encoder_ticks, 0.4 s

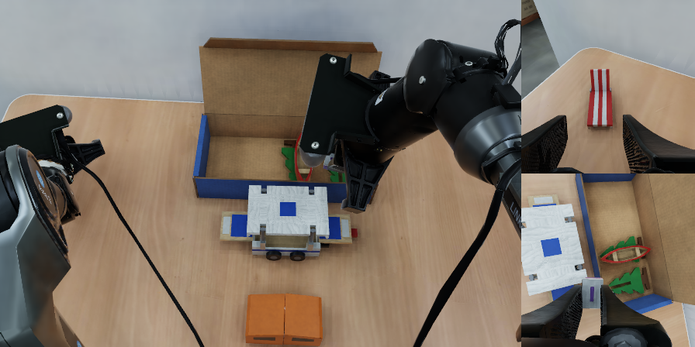R joints 6 85 -66 17 56 -79, 326 -49 169, 30 30 -91, 95 -18 25, 17. L joints 28 109 -43 -3 -28 2, 393 384 52, 72 43 -55, 51 -86 0, 47. Camera -30 23 655, 56 4 -83, 7 -100 0
2118,3020,1297,2238,2688,1146,17,2366,3286,1563,2018,1731,2072,47

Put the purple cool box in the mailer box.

2210,3125,1163,2067,2626,1904,0,2366,3286,1563,2018,1731,2072,46
